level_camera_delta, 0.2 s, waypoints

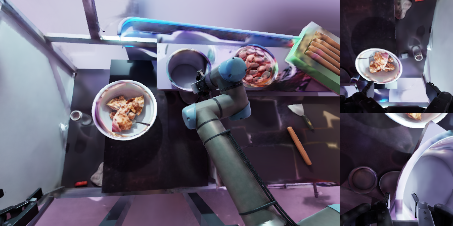R 201 717 297, -10 97 21, -42 -23 88, 38. L -339 450 -107, 2 88 47, -100 1 1, 88. Camera 993, 8 97 22, 100 -8 0

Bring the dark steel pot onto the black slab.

R500508501500500500499
